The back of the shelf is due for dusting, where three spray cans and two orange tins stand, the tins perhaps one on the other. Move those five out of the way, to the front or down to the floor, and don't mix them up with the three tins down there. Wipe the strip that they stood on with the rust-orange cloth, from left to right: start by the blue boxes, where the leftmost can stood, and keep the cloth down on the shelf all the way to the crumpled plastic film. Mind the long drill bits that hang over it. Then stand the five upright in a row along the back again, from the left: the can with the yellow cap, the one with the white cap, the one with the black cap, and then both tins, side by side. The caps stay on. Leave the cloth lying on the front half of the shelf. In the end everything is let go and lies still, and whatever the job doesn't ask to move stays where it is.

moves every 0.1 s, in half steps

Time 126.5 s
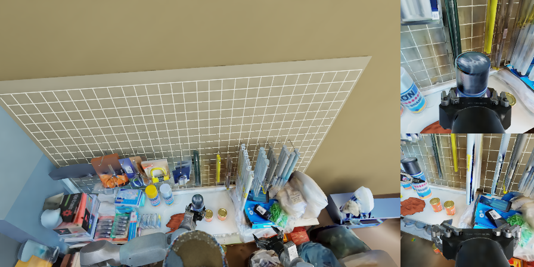C545 R569771347472556578594498535104e571736201 L489774385523554581596503471067e385733305

L446502530501478496490e502524473
L438506534501474496490
L440514538501474498490
L444524542501472498490
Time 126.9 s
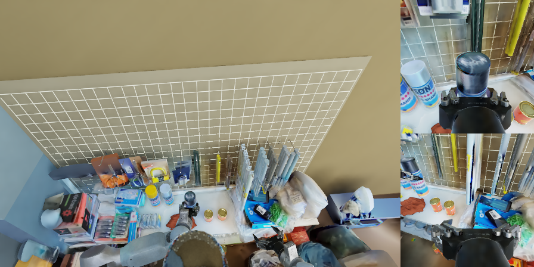C545 R569771347472556578594498535104e571736201 L478777391509554584599502488067e386737301

L453526541501474496490
L461532543501476496490e527536489
L462538549501474498490e537542490
L466540544500476497490
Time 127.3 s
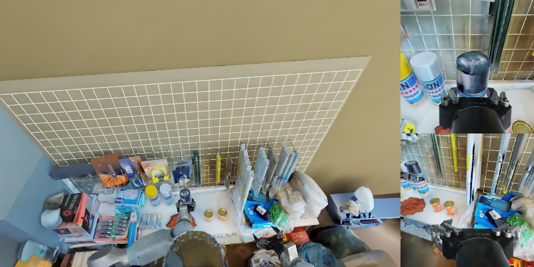C545 R569771347472556578594498535104e571736201 L471784399497554584600500503067e391743301

L466528547501478498490
L467516548501478498490
L474508544501482498490e534524503
L484498528501490498490e522520492
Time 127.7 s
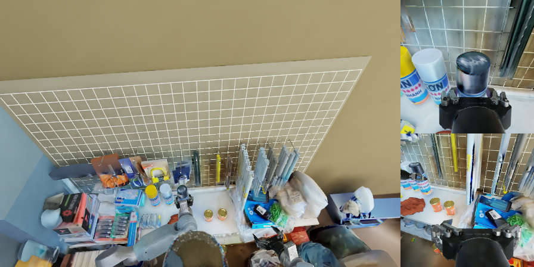C545 R569771347472556578594498535104e571736201 L465789407485554583598499518067e398747302

L485502521501492498490
L489504522501492498490
L488500524501492498490
L489496522501492498490
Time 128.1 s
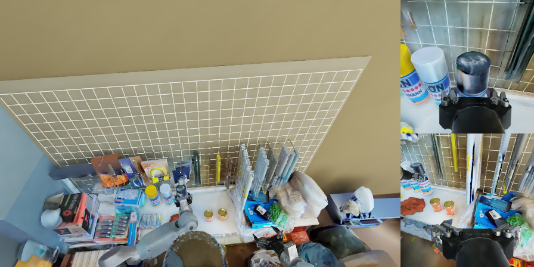C545 R569771347472556578594498535104e571736201 L463791411481555582597499523067e401749302

L490494518504494498490e515514494
L496498515e515516489
L498508506
L498508506
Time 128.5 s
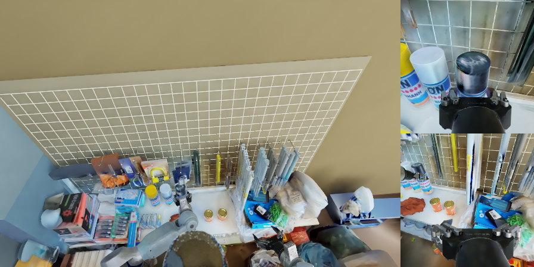C545 R569771347472556578594498535104e571736201 L462792413480554582597498525067e403751301

L498504509
L499502507
L499500504e512512492
Le511512491
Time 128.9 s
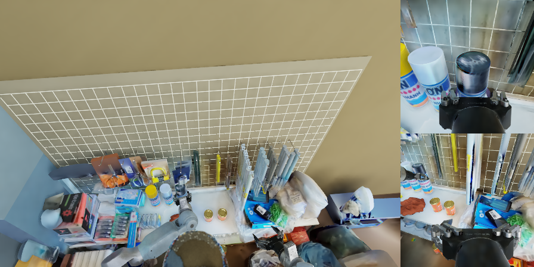C545 R569771347472556578594498535104e571736201 L461792414480553582597498525067e404752301

hold
hold
hold
R500500500500500500466 L500500500500498500514
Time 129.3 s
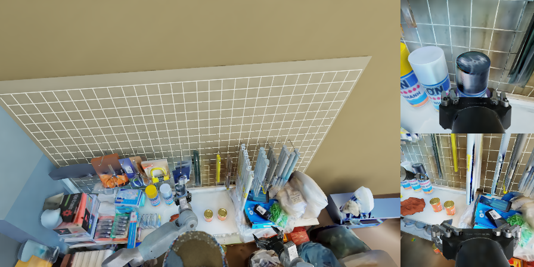C545 R569771347472556578594498535100e571736201 L461792414480553582597498525068e404752300

R500500500500500500466 L500500500500498500513
R500500500500500500474 L500500500500500500512
R500500500500500500492
hold
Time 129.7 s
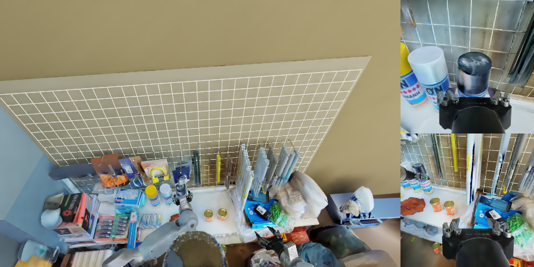C545 R569771347472556578594498535070e572736201 L462792414480553582597498525080e404753300

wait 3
R478510508 L504496483
R459520515 L509492464
R438522521497500500500e525500511 L518490447
R434524523e538500514 L520490441e509526458
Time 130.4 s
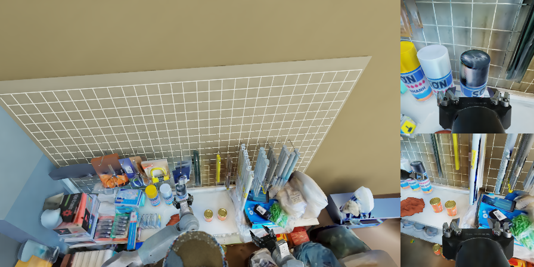C545 R564774350474557578594498533070e573737202 L462791408479553582597498526080e404754298

R438520516 L518490450e514530455
R441524518497500500500 L504492446497504497500
R437526523e521522528 L486486444498506499500
R427524525e526522535 L473486439500508500500e459502434
